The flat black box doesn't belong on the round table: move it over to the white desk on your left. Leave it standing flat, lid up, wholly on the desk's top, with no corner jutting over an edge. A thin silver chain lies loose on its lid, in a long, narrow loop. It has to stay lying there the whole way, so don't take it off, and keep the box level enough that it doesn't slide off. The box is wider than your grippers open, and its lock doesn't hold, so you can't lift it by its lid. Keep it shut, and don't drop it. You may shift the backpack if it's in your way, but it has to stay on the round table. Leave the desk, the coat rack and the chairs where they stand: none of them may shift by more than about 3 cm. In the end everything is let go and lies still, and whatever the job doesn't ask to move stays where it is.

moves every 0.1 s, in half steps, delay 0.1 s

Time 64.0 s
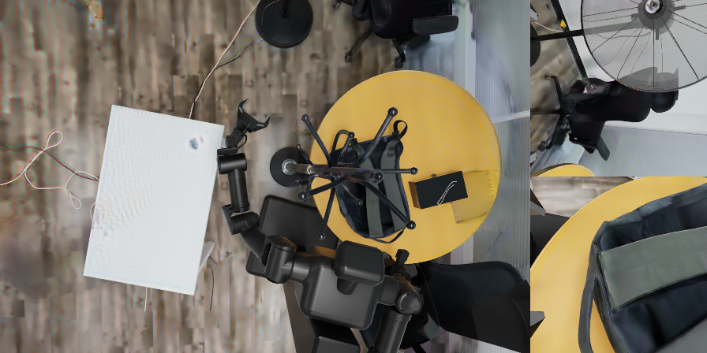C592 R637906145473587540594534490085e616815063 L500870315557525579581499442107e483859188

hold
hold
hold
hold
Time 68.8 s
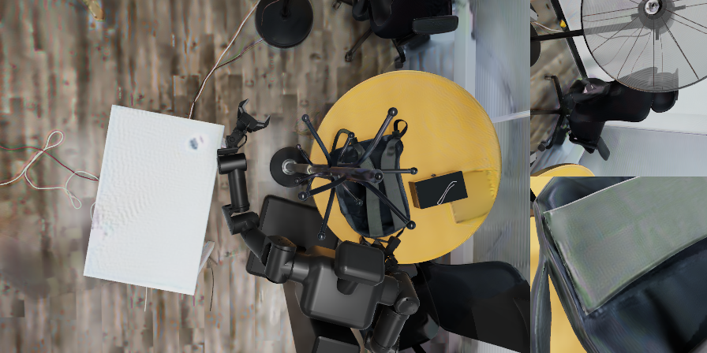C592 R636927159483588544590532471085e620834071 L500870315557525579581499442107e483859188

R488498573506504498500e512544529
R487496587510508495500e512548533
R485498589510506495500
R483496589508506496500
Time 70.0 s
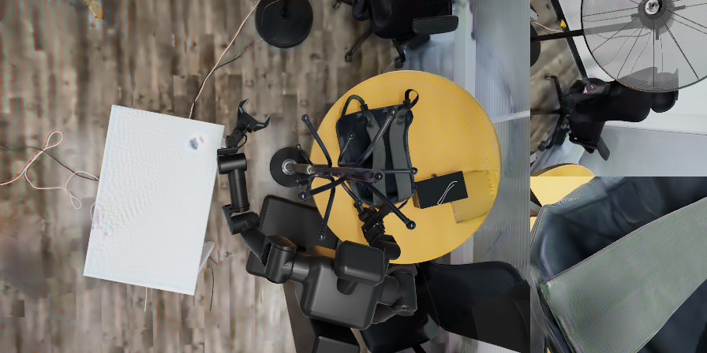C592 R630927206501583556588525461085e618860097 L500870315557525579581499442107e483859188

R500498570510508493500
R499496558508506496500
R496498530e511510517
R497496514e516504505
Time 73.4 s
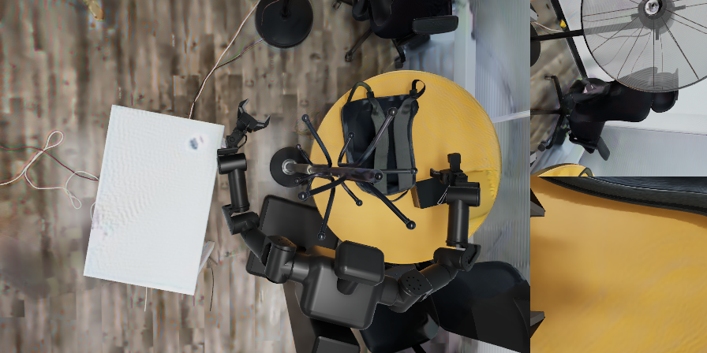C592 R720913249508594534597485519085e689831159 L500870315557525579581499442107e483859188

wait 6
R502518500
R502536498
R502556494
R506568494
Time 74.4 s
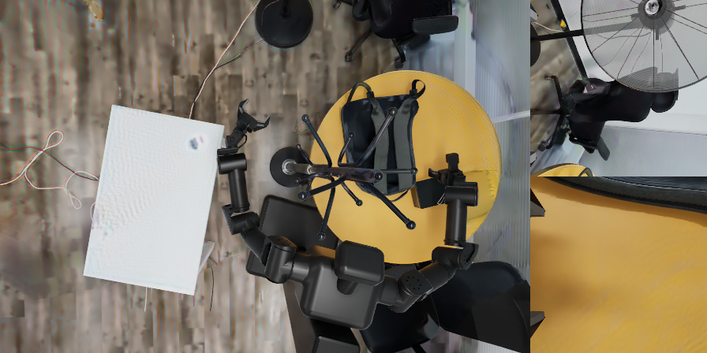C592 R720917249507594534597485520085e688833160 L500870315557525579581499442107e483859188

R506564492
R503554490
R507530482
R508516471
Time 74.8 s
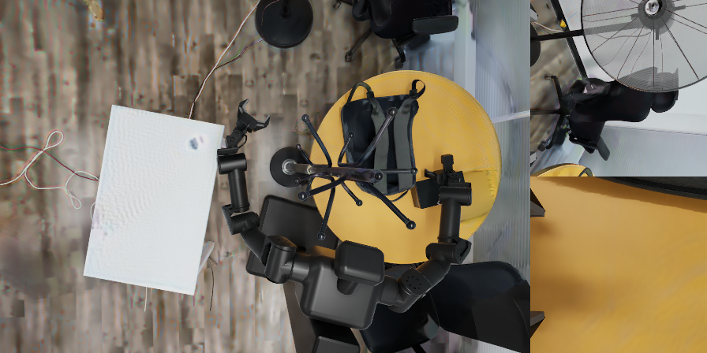C592 R720929247507594533597485520085e684837162 L500870315557525579581499442107e483859188

R512504463
R510500459
R509502443
R506502434
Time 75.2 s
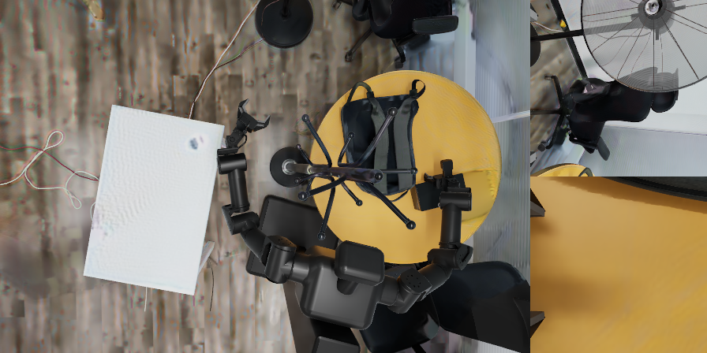C592 R721929241507594534597485520085e687837155 L500870315557525579581499442107e483859188

R500504426498500500500
R495506422496500502500
R491506422496498502500
R491506422496498502500e512486433
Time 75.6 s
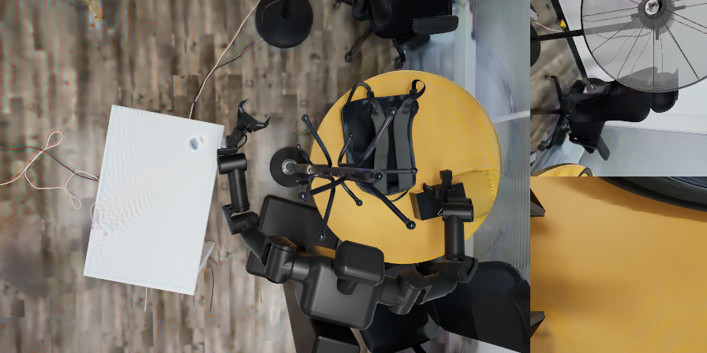C592 R719929228506594534597487520085e691834143 L500870315557525579581499442107e483859188

R491504422e510484435
R489504422496500504500
R491506422
R494504426496500502500
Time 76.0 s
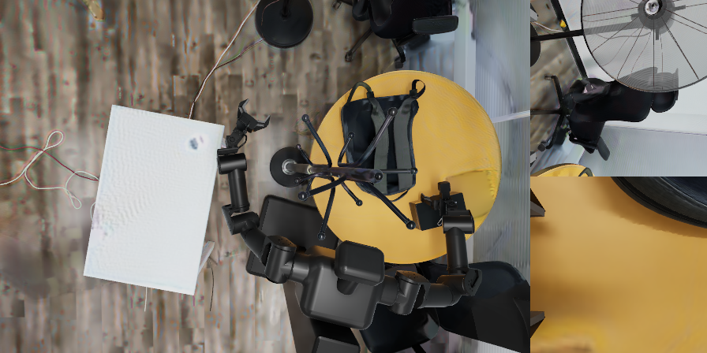C592 R717929215503594533597489521085e694830131 L500870315557525579581499442107e483859188

R492504438
R495504450496498502500
R496504470
R501504484
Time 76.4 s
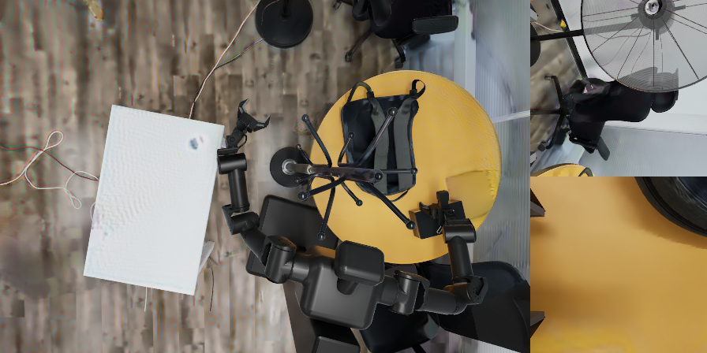C592 R715930205501595532597491522085e696824124 L500870315557525579581499442107e483859188

R502502494
R502502496
R502502496
R502502496
R502502496
R502502496
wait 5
R497486516
R494470532
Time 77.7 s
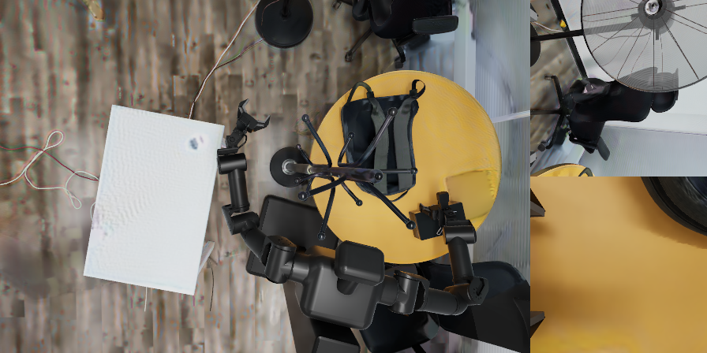C592 R715930204501595531597492522085e696823124 L500870315557525579581499442107e483859188

R506430536
R520398527
R547408509499484490500
R552434497493470482500
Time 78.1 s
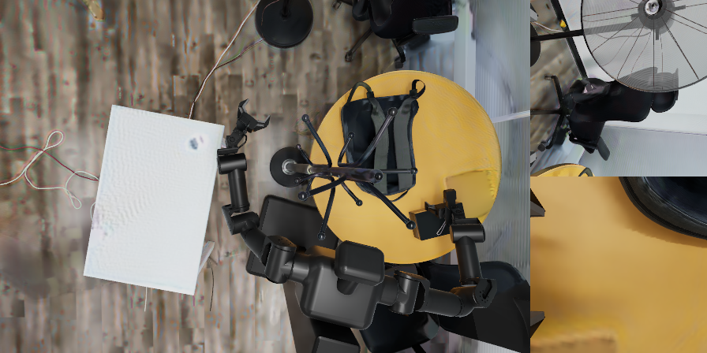C592 R718917207501595530597492524085e699816125 L500870315557525579581499442107e483859188

R553470489489458479500
R555486489487450477500
R557500483483450477500
R561498486482448475500
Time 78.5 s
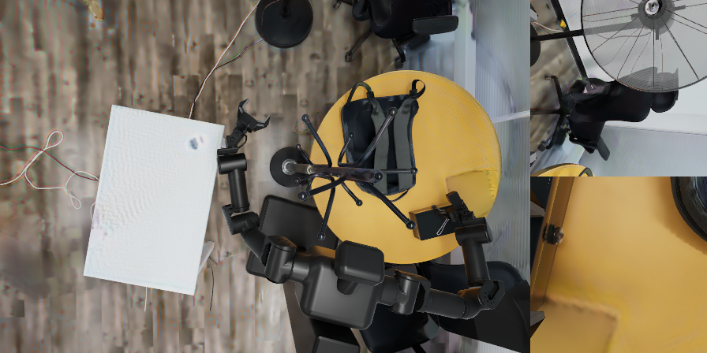C592 R730912202508598521582482554085e700810126 L500870315557525579581499442107e483859188

R559498486484446475500
R557500485485446477500
R561500482482448475493
R561500484482448475493
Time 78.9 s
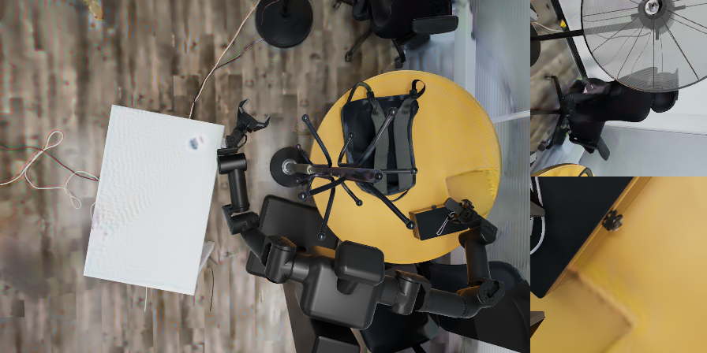C592 R743912198520597512550479584084e700811127 L500870315557525579581499442107e483859188

R559500484483446477493
R561498484483446477500
R559498486485450477500
R555500489485452477500
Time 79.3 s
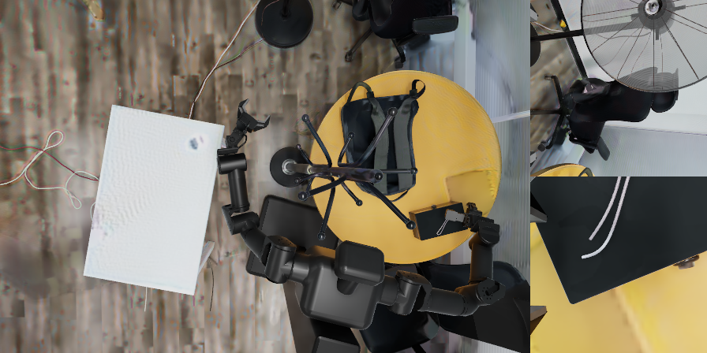C592 R756912193533594509510487599077e700813128 L500870315557525579581499442107e483859188

R544500491487458483500
R536498496491466486500
R526496500495476490500
R514498503496484494500
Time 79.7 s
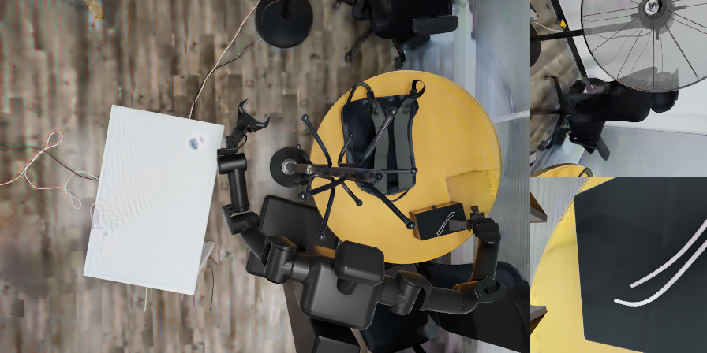C592 R766913189543590510481498598077e700815130 L500870315557525579581499442107e483859188

R504500506498490496500
R499500510
R496498508
R494498508
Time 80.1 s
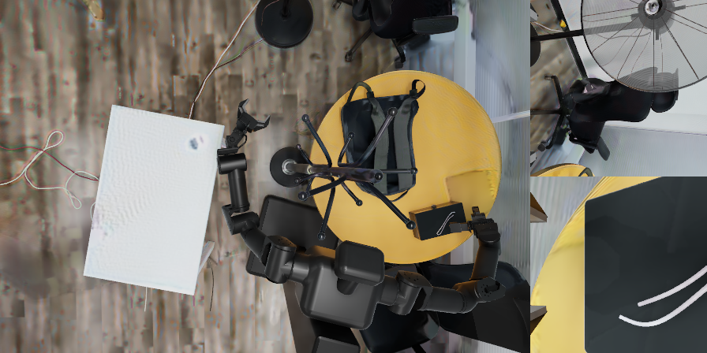C592 R768913189545589511476500597077e700815130 L500870315557525579581499442107e483859188

R494498508
R496498508
R498498506
R498498504
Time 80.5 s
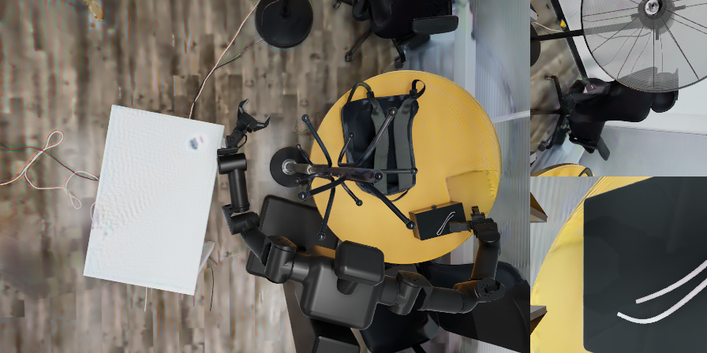C592 R768913189545589511476500597077e700815130 L500870315557525579581499442107e483859188

hold
hold
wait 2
R502520500 L497504482496502496500
R502538500 L494510464490504493500
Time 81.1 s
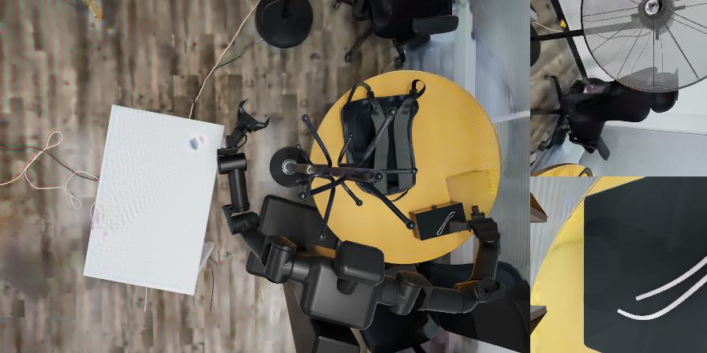C592 R768913190545589512475500597077e699816131 L500870314557525578581499441107e483860187

R496560500 L486520441483504487500
R498568500 L481524423479506485500
R488554499 L478530405475508481500
R480536497 L476532395473508480500
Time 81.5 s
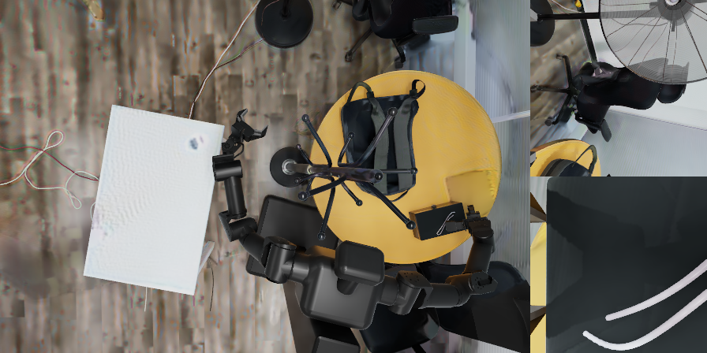C592 R768924189545589512475500597077e697823135 L498873302563528572577482439107e480860179

R474518494 L474534391471508480500
R463510488 L473536389471508480500
R453502479498504502500 L476536391471508480500
R438506472498508502500 L475536389469508478500
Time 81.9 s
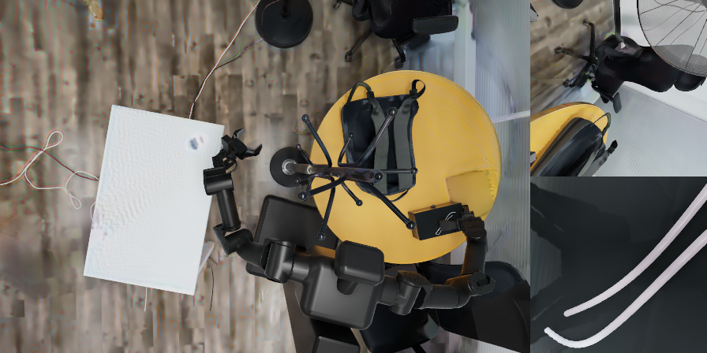C592 R763926189545588512477499597077e697822132 L494878280573530561568458440107e476860167

R424510466498508502500 L481538389469508478500
R414512463496510504500 L486538391471508480500
R408512461494510506500 L495538390471510480500
R408510465496510506500 L501540390471510480500
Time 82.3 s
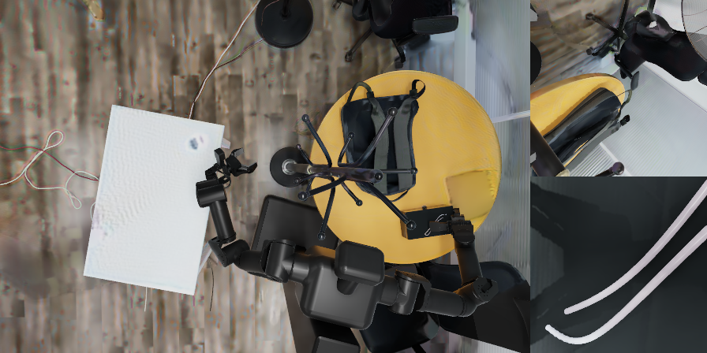C592 R749926184545589509485498599076e699815125 L492885258582529549555436446107e473857155

R410510465496510508500 L509542389471508480500
R408510467496510508500 L516544391471508480500
R408510471496510508500 L526544392473508480500
R406510473497510510500 L534544394473508480500
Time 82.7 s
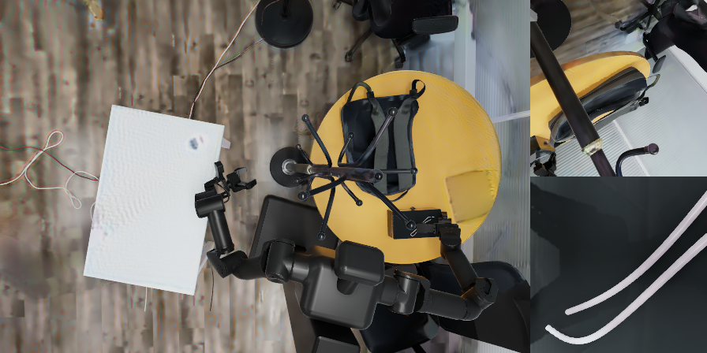C592 R733926179543590504494498600076e700810123 L494892237589524538540419457107e472854144

R407508477497510510500 L544544397473508482500
R407508479496510508500 L548544401473508482500
R405508488498508508500 L556542402475508481500
R403508492501506510500 L561544406477508483500
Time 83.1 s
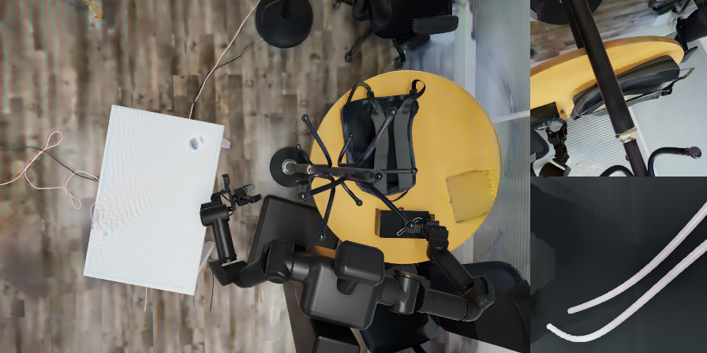C592 R716927175539592500502499600076e699810122 L503900217594518529527408471107e474852135

R404508498499502510500 L565542410479506483500
R406508502498500508500e485542483 L565542412479506483500
R404508508501498510500e481548481 L567542410477506483500
R404508508501496510500 L567540412479508483500e507490478
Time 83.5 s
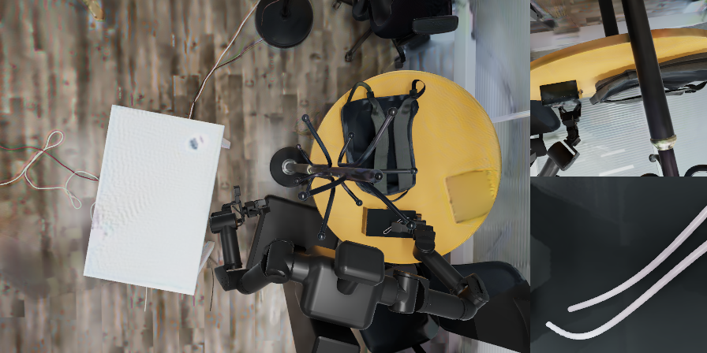C592 R698927176535594500504499600076e698817120 L516909199597511522514402484107e479852128

R408506507499494510500 L571540416481506485500e507492482
R404506510499492510500 L571542416479508487500
R407504512500492508500 L578538427483506489500
R405506512501492510500 L581536441489504491500
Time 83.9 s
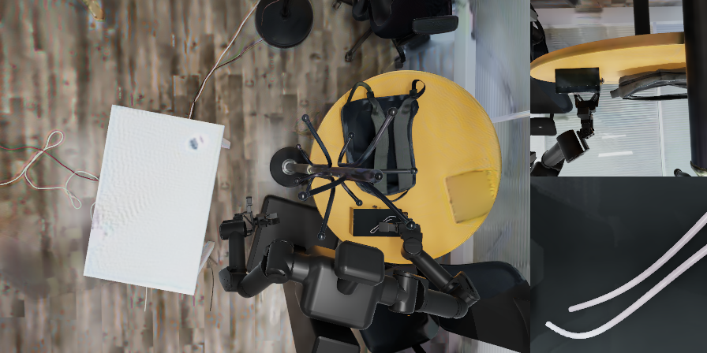C592 R681928178531595501499499600076e694826118 L530917183599504517504400497107e482851125

R404506510499492510500 L586532457494502494500
R406504510498490508500 L588528467e524508495
R406504510498490508500 L585524475e516508499
R404504506499492510500 L576524471
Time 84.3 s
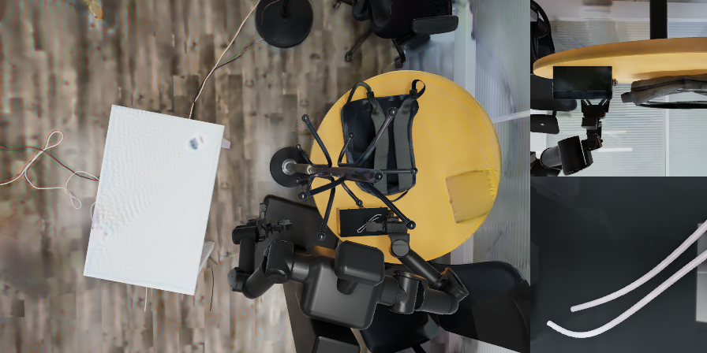C592 R664928180526596502493499600076e689835119 L547923175599502516502400500107e488853123

R406504506499492510500 L561518482
R406504504499492510500 L545512489
R410502501500492508500e458548498 L522506497e485500511
R414502499498492508500e456546497 L508500498e469496514
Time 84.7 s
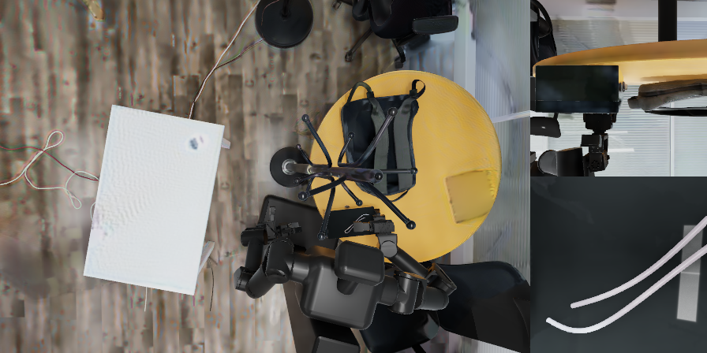C592 R647928182521598503488499599076e682844120 L557927172599501516501400501107e492855122

R432504494496494506500 L498502494
R450504497498496504500 L500502496
R472504498
R486502497 Le488498507
